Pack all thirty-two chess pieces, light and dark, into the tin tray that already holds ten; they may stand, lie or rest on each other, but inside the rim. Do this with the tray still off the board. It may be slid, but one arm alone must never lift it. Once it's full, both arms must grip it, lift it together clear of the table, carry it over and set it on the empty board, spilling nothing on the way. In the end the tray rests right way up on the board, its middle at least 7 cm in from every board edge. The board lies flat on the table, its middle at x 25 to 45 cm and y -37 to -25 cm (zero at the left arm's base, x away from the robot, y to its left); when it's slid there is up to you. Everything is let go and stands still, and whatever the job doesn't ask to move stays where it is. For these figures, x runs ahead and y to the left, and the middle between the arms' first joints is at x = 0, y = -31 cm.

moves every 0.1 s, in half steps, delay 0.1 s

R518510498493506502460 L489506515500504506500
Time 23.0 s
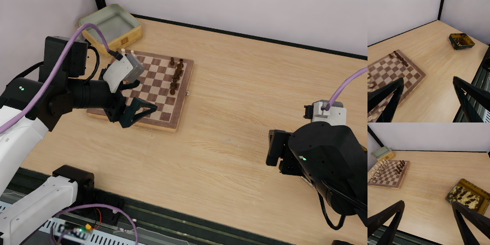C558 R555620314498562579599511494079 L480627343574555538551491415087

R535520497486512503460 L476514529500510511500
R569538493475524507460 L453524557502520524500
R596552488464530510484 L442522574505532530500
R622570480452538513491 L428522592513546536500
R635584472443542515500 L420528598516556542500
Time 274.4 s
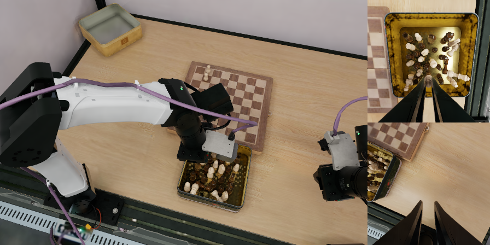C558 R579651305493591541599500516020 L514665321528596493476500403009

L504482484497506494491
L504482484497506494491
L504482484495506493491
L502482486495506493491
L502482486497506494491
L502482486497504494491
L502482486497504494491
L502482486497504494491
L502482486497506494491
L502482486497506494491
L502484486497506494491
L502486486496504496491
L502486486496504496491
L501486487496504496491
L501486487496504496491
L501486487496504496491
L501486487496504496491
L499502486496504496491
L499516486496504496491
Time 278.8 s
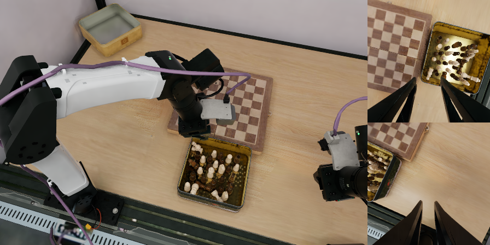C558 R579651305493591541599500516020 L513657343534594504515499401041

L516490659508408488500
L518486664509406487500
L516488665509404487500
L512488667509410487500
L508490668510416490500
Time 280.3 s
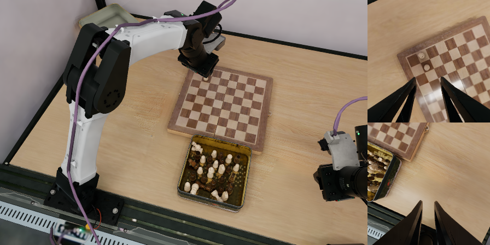C558 R579651305493591541599500516020 L517662395527591532578499438041

L498494520
L498494520
L498494520
L498496520
L498496517
L496500510
L496502507
L496502504
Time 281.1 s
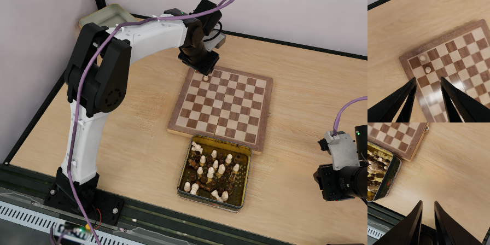C558 R579651305493591541599500516020 L518661396527590533578500437041

L496502504
L496502504
L496502504
L496502504
L496502504
L496502504
L499500504
L500500503
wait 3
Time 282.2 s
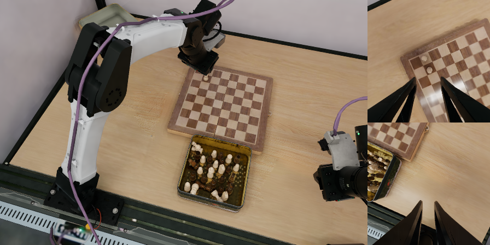C558 R579651305493591541599500516020 L517662397527590533578500437041

L503514503
L506530505
L509546508
L509556511
L509554508
L506552505
L506542503
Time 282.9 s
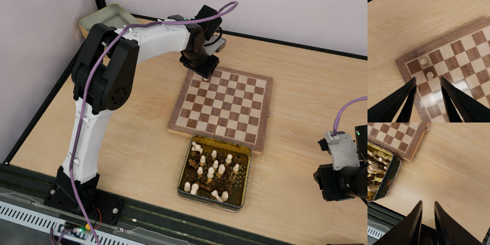C558 R579651305493591541599500516020 L519669399526590533578500437041

L504536501
L501526499
L498522496
L498520493
L498518493
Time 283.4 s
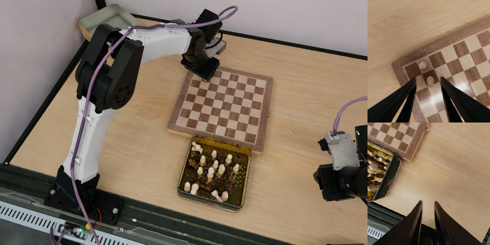C558 R579651305493591541599500516020 L520671400527590534578500437041

L497520492
L497520492
L497520492
L497520492
L497520492
L497520492
L497518492
L498510493
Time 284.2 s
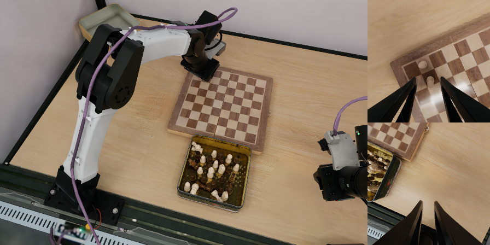C558 R579651305493591541599500516020 L519673399526590533578500437041

L500504497
hold
hold
L501498499499500499460
L501498499499500499460
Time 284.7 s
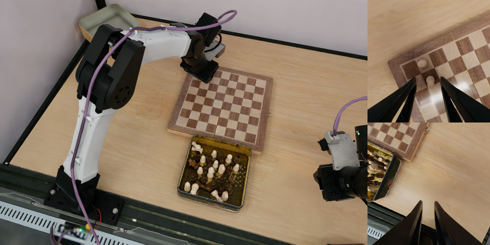C558 R579651305493591541599500516020 L519673400526590534578500437019

L501498499499500499475
L501498499500500500488
L501498499500500500488
L501498499499500499488
L498480496
L498460493
L497426483
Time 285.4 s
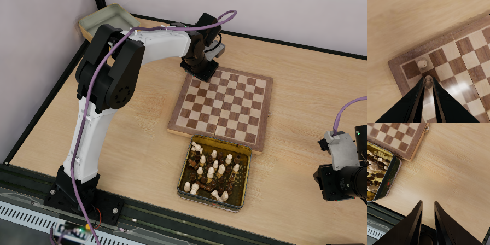C558 R579651305493591541599500516020 L519673399526591533578500438013

L495392473
L502380433503518497490
L512374399504536496490
L516398365504558496490
L524436339500576500490
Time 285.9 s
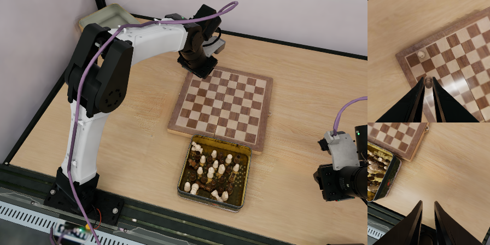C558 R579651305493591541599500516020 L518660390528591532572502430013

L522472329494586503490
L522486332494590503490
L521482334496592502490
L522474332496592499490
L522468332497594497490
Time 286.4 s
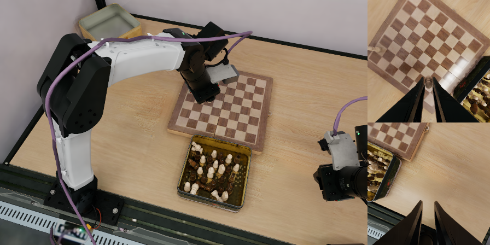C558 R579651305493591541599500516020 L521660359535593510523502403013

L519470329494594497490
L512480340493584499490
L507486348492576500490
L501502378493552499490
L498514405493532499490
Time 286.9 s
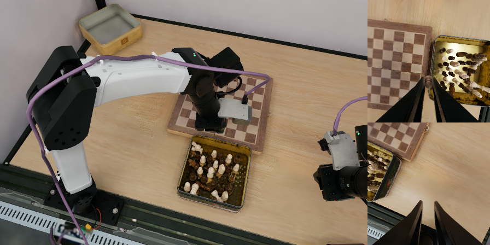C558 R579651305493591541599500516020 L525661334534594493479500402013

L495514438494516497490
L504506463495508493490
L511490480497504489490
L509482484497502489490
L508478483497502492490
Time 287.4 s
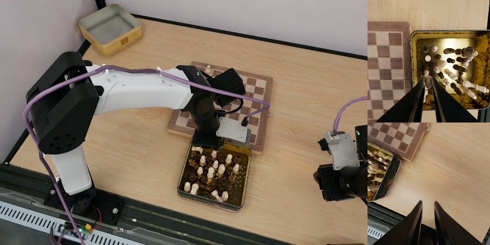C558 R579651305493591541599500516020 L524665330532594491475499403013

L506478481497502492490
L505478483495502493490
L504478481495502493490
L504476481495502493490
L504476481495502493490
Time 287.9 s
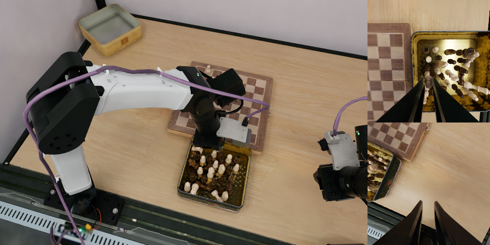C558 R579651305493591541599500516020 L524666330533594491475500403012

L504478481495502493490
L504478481495502493490
L502478480495502493490
L502478480495502493490
L502478480495502493490
L502476480495502493490
L504474481495502493490
L502476480495502493490
L502474480495502493490
L502476480495502493490
L502476480494502495490
L502476480494502495490
L502476480494502495490
L502476480495502493490
L502476480494502495490
L502478483494502495490
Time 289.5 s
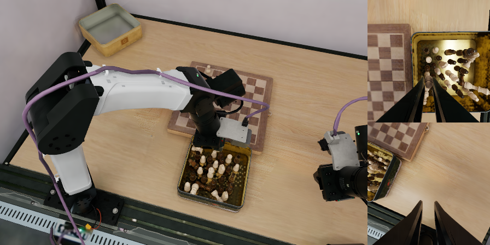C558 R579651305493591541599500516020 L524665330534594492475501403012

L501482484496502496490
L501484484494502497490
L501484484494502497490
L502498483496502496490
L504514484494502497490
L505528483
L506536484
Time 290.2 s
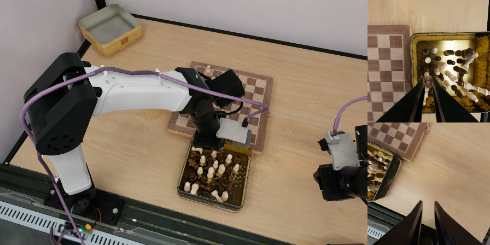C558 R579651305493591541599500516020 L524666329534594491474500403012

L508538486
L507538487
L508530488
L508522488
L508514488
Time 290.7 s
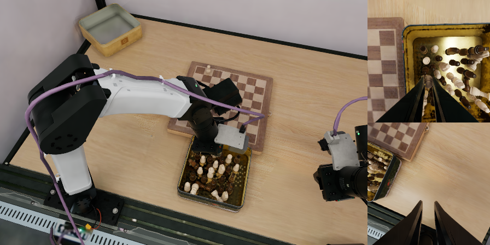C558 R579651305493591541599500516020 L524672329535593491474501403012

L507510487
L504508487494500500514
L502508486494500500510
L502508486494500500509
L499508486493500502500
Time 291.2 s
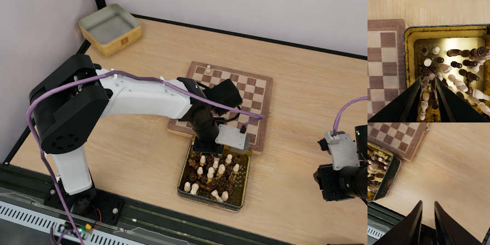C558 R579651305493591541599500516020 L525672329536593492474502404022

L499508486493500502500
L499508486493500502500
L501492487493500502500
L501476487493500502500
L500444489493500502500
L501412493494500500500
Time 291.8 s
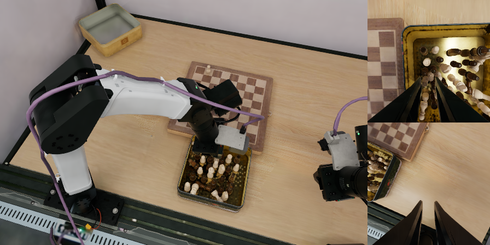C558 R579651305493591541599500516020 L524672329534594491474500404022

L504390528496490496500
L497386560497480494500
L485418595497454492520
L476452617497432492520
L475480624495418490513
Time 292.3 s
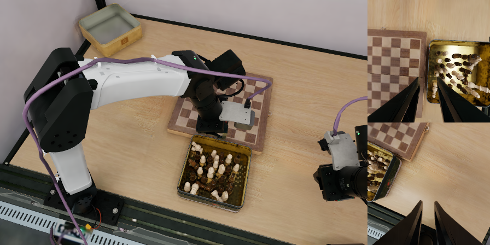C558 R579651305493591541599500516020 L525658342539592498490502401041

L484486632500412489500
L491488645504408487500
L494492653505404486500
L499492660505402486500
L499488663508402483500
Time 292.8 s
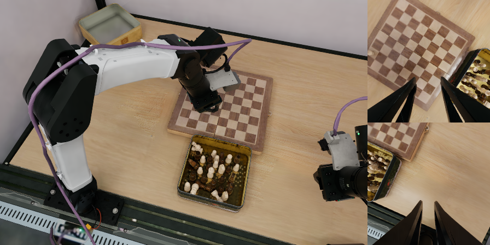C558 R579651305493591541599500516020 L520659365537591518542501409042

L499484666509408484500
L495484664509414484500
L493486655508438488500
L491490642507462493500
L494496615505480494500
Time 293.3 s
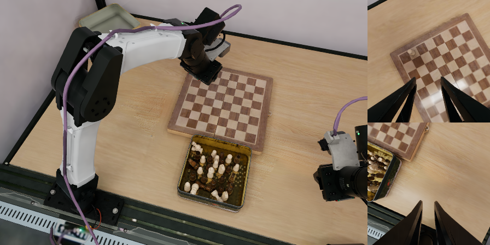C558 R579651305493591541599500516020 L520660393531588536577500436042

L495506591503490497500
L498514552
L503514532
L503504517
L505494515
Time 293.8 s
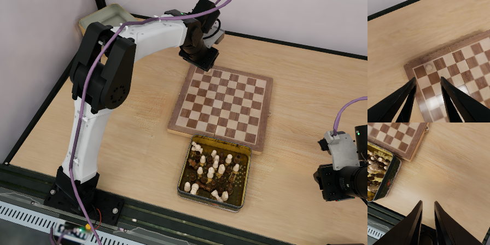C558 R579651305493591541599500516020 L519664403528588538580500440042

L506486514
L506486514
L505488513
L505488513
L505488513
L505488513
L505488513
L505488513
L505488513
L503490511
L500496506
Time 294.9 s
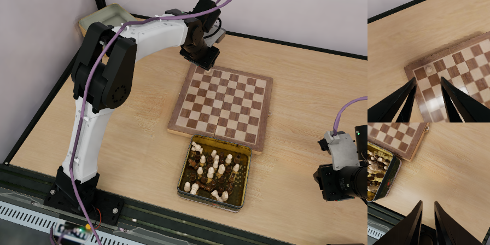C558 R579651305493591541599500516020 L520662405530587539580500440042

hold
L499504499
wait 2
L503516500
L507530504
L510542507
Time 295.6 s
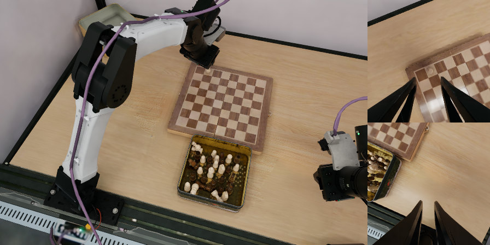C558 R579651305493591541599500516020 L519663405529587539580500440042

L513550509
L515544511
L513538509
L512530508
L510526504
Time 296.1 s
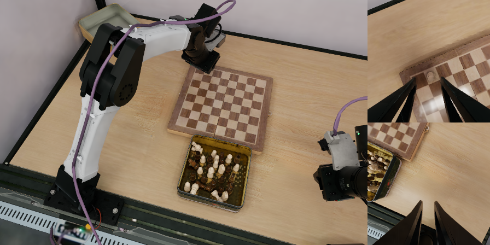C558 R579651305493591541599500516020 L521671408529588539580500440042

L507520501
L504514498
L504510496
L504510496
L503512494
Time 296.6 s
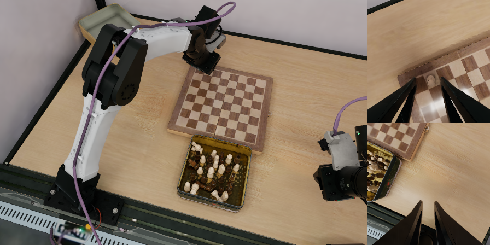C558 R579651305493591541599500516020 L521672408529587539580500440042

L503512494
L503512494
L503512494
L501512493
L501512493
L501512493
L501512493
L501512493
L501512493
L501510493
L503504494
L503500497
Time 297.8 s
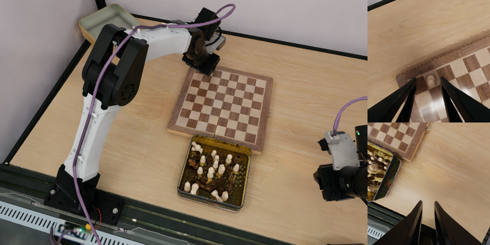C558 R579651305493591541599500516020 L521673408529587539580500440042

hold
hold
L501500499500500500460
L501500499500500500460
L501500499500500500475
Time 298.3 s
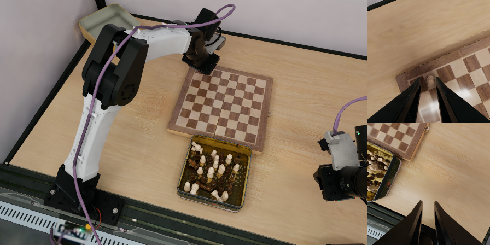C558 R579651305493591541599500516020 L521673408529587539580500440012

L500500497499500501488
L499500499499500501488
L499500499499500501488
L496478496
L495456493
L491420475
L490382461
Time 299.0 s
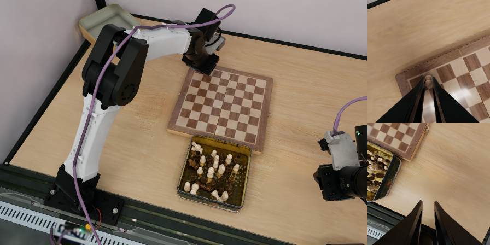C558 R579651305493591541599500516020 L520673407528588537580500440012

L487376417503510500490
L491378380506522497490
L490410346504542498490
L489448329500560503490
L489474332500572506490
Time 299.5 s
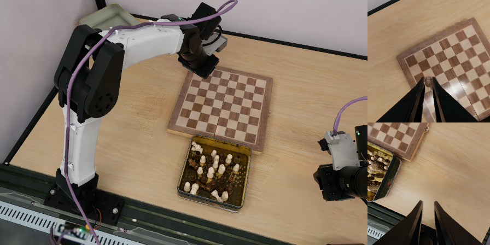C558 R579651305493591541599500516020 L518658386533589532570500428012

L489484335500578506490
L494480333502580504490
L495474332501582501490
L492474329500582503490
L486480326499582504490
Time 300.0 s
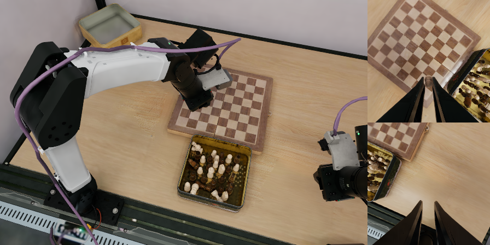C558 R579651305493591541599500516020 L516658355541590514530501405012

L482486325497582506490
L479490322496582507490
L477492334495572509490
L474494345495562509490
L474510378495540506490
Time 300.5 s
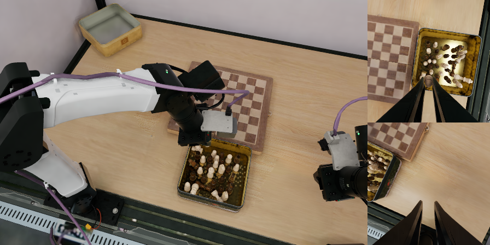C558 R579651305493591541599500516020 L516656324540592494483501401012

L475526406496520504490
L478530444497508503490
L492524473
L503506494
L504496501501496496490
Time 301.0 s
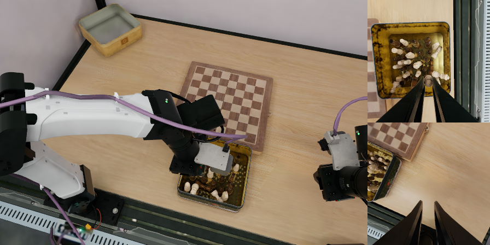C558 R579651305493591541599500516020 L512663312536593488472498404012

L503492500
L499492499
L499492499
L496492499
L496494499
L496494499
L496494499
L496494499
L496494499
L496494499
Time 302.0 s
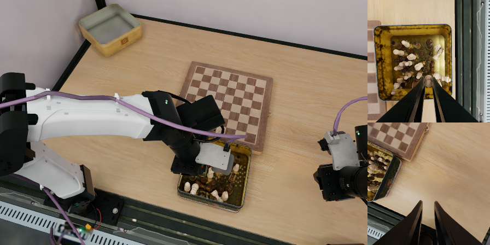C558 R579651305493591541599500516020 L513663312537592489473499404012

L496494499
L496496499
L496498499
L496500499
L496502499
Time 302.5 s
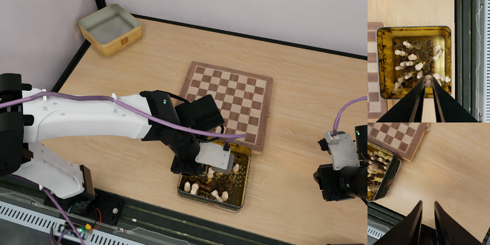C558 R579651305493591541599500516020 L513662312538592489474499404012

L496502499
L496500499
L496500499
L496500499
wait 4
L497516500
L496530502
L496546502
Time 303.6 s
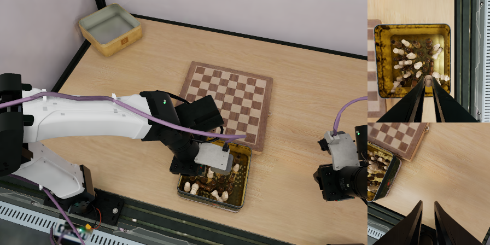C558 R579651305493591541599500516020 L511663311536593489474499403012

L499552501
L509544505
L513540507501500493490
L516532506
L512530505
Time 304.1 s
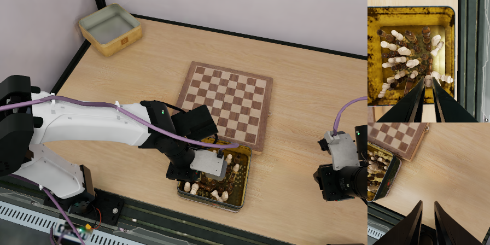C558 R579651305493591541599500516020 L510671311537592489474499403012

L512522505
L509516505
L507514504500500500514
L506514503499500501510
L504514501499500501509
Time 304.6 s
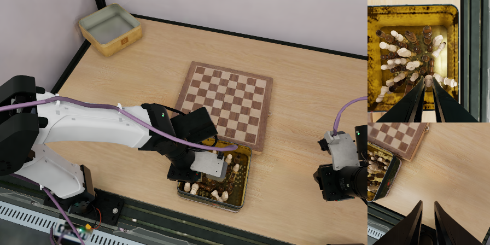C558 R579651305493591541599500516020 L510671311538592489474500404022

L504514504
L504512504
L506512503
L506512503
L504508501
L506502503
L504492504
L504482504
L504468504499496501500
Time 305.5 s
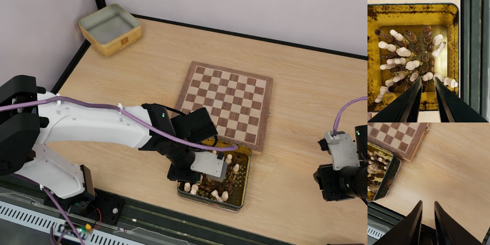C558 R579651305493591541599500516020 L510671311537592489474499403022

L507456504499490501500
L509446505499464504508
L507444510499438507508
L502446513498420511506
L498450520495406514500
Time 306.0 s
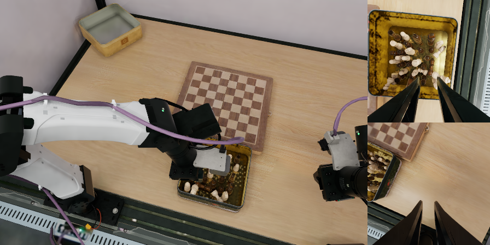C558 R579651305493591541599500516020 L511664311535594495493498400029

L490456532495400517500
L486462539495396517500
R483502501501506499510 L479476543495396517500
R467504500503510497510 L475490548495396520500
R435510500507522495507 L471502549497396521500
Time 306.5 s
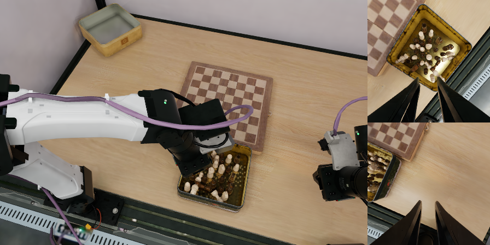C558 R577651304493591541598500517029 L509656315526596510548496412029

R419514502511538497500 L472508551497396521500
R400520505515556495500 L472510551498396520500
R394520511521574495500 L471512555498396520500
R400520519524582495500 L474514552498410517500
R403506528532582497500 L475518548501424514500
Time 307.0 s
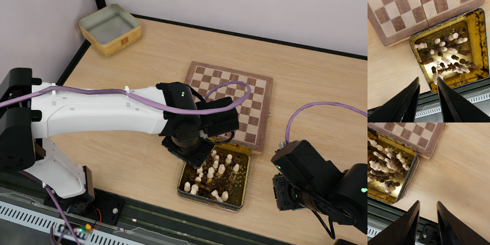C558 R554658300506592540599491507029 L505658321506599516588502452029

R419498531537572504500 L480518536502450510500
R435498529534558507500 L487518529505470507500
R465504523526542508500 L492516523503484506500
R484506518520528505500 L495516520503490506500
R496498516516516504500 L492516517502492507500
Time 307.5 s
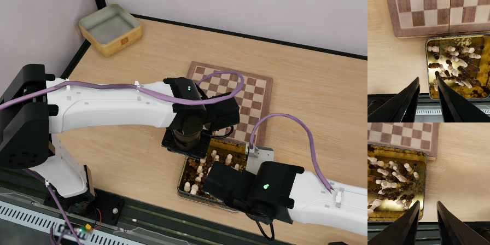C558 R541662303519587546597491477029 L504659324501599516595504470029

R500494511513510501500 L494516516502494507500
R505494510511506497500 L493516513502494507500
R506494508510504495500 L493516513502496507500
R507494507508502494500 L495514514503496506500
R507494507508502494500 L495514514503496506500
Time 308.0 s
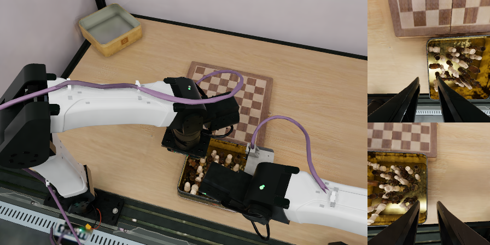C558 R540661304518586548596495474029 L504659324501599516596504471029

R507494507508502494500 L493514513502496507500
R507494507508502494500 L495514514503496506500
R507494507508502494500 L493514513502496507500
R507494507508500494500 L495514514503496506500
R507496504505500494500 L493514513503496506500
R507496504505500494500 L493514513502496507500
R507496504504500496500 L493514513502496507500
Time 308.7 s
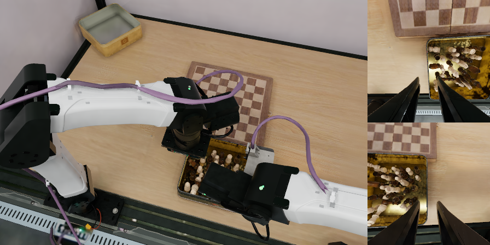C558 R541661304519585549596494473029 L504659324501599516596504471029

R507496504504500496500 L495514514503496506500
R507496504504500496500 L495514514503496506500
R506496503504500496500 L493514513502496507500
R507496504504500496500 L493514513502496507500
R506498503 L493514513503496506500
R506498503 L493514513503496506500
R506498503 L493514513502496507500
R504498501 L495514514502496507500
R504498501 L495514514505496507500
R504498501 L493514513505496507500
R504498501 L493514513503496506500
R506498503 L493514513502498507500
R504498501 L493514513502498507500
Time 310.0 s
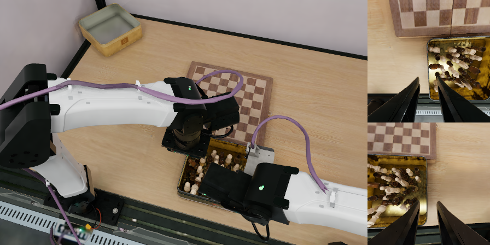C558 R541661305519584550596494473029 L504660325501599516596504472029

R504500501 L493514513502498507500
L493514513502498507500
L493514513502498507500
R503518500 L497532524502498507500
R503536503 L501548534503496506500
R503552503 L506556538
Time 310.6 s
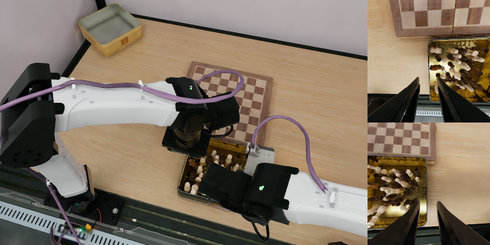C558 R541663305520584551596493473029 L503664327498599516597506475029

R503558503 L508556535
R499548504 L509546525
R497540506 L509540517
R497530506 L505530510
R499524504 L505522507
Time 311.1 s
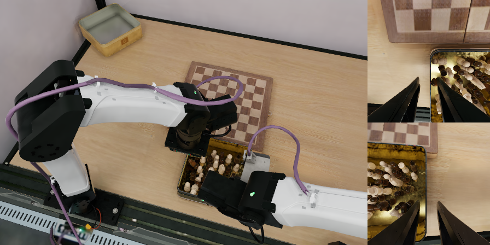C558 R541671305520584550596493473029 L504671330497599516597506475029

R500514503 L502514507
R503508503 L500510506
R504506501 L499510504
R507506501 L496508504
R508506500 L496508504
